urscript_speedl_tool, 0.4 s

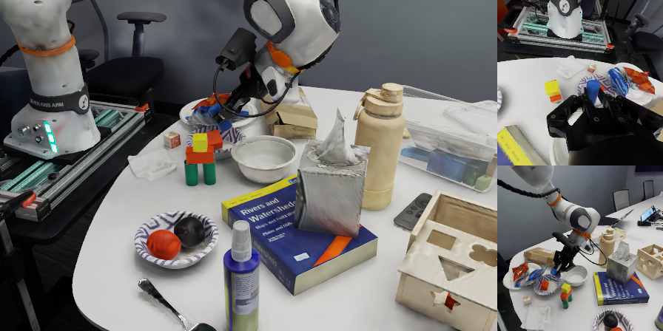R -63 444 961, -62 72 31, 30 -14 94, 29. Camera 577, 0 52 86, 100 0 0

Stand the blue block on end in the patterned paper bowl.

speedl(in_tool([-0.029, 0.028, 0.075, -0.18, 0.26, 0.43]), a=5)
rq_move(255)
